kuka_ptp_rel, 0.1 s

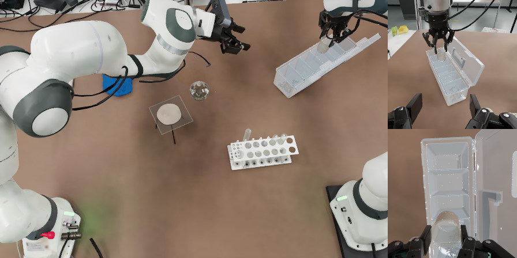R joints 6 11 -4 -118 1 130 61, 583 -506 187, -1 0 -100, -87 -49 1, 47. L joints -46 29 -7 -90 -77 155 97, 489 -162 324, 9 -86 -50, -99 -11 0, 70. Camera -214 28 1117, 44 -1 -90, -6 -100 -2

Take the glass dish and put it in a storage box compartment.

R: PTP_REL {A1 -0.13, A2 0.51, A3 -0.12, A4 0.17, A5 -0.02, A6 0.19, A7 -0.31}
R: GRIP(7.0)
L: GRIP(69.8)
